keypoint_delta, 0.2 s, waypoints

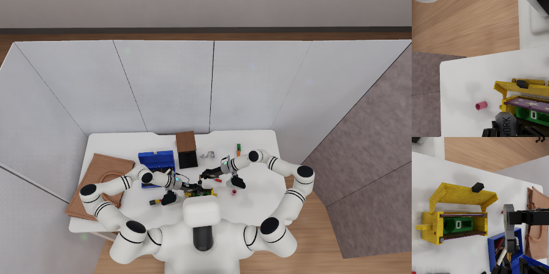R 14 1194 434, -71 70 -2, -70 -71 -1, 18. L -13 1208 366, 70 71 2, -71 70 -3, 29. Camera 1395, 2 87 49, 100 -2 0

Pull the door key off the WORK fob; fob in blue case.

R492509500496497499502503500 L500500500521479501479521499
